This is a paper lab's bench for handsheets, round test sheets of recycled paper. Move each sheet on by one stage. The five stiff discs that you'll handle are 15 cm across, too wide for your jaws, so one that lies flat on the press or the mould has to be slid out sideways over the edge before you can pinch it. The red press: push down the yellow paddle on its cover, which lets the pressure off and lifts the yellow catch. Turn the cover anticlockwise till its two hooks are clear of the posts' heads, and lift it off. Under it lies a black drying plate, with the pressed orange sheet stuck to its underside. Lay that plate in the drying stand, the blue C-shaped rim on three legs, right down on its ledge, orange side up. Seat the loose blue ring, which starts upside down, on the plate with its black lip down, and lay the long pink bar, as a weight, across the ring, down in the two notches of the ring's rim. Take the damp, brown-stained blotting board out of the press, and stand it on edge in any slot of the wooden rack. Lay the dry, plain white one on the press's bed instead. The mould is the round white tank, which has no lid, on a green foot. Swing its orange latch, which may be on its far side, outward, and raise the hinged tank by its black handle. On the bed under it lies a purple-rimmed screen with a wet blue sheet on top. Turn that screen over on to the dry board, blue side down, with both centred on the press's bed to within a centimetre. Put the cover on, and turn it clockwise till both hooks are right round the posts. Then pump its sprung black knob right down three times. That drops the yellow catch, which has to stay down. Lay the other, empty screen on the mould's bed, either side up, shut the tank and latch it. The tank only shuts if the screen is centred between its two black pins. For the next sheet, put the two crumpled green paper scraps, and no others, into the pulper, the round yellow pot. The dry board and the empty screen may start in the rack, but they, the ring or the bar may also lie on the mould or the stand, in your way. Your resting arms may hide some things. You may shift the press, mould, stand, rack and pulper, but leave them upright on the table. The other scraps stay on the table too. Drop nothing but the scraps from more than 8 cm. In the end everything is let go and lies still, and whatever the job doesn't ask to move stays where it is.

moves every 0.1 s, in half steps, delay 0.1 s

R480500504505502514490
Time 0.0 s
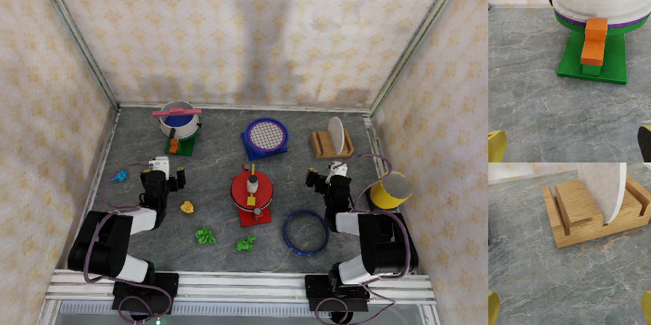C560 R582732373511545589598508484093 L433732375492548587600502508093

R463498510509504529490
R433496517518506552479
R416490525524510572484
R409482530529514585475
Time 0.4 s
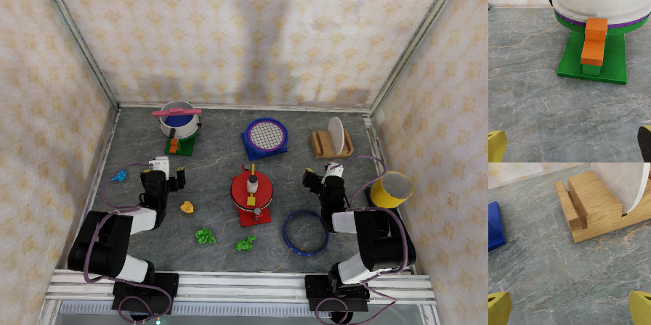C560 R575734374504545589596522485072 L433732375492548587600502508093

R409474534530516593483
R413462537528516600476
R416454541529516602485
R412446547527514604482
